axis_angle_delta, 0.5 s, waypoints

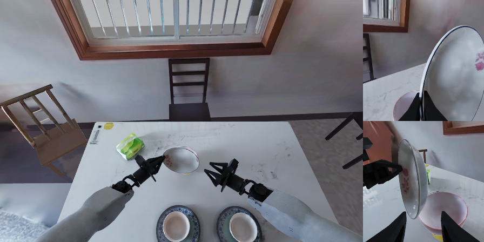R 484 -59 217, 58 81 -10, 79 -58 -19, 41. L 538 145 209, 66 -74 8, -75 -65 13, 4. Base. Camera 157 60 941, 63 0 -78, 0 -100 0

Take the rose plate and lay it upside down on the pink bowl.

right position: 0.9 1.8 -0.6; rotation: -0.18 -0.05 -0.98 0.4; gripper: 4.2
left position: 0.1 0.0 0.2; rotation: -0.61 -0.78 0.13 0.4; gripper: 0.0
base: 0.0 0.0 0.1
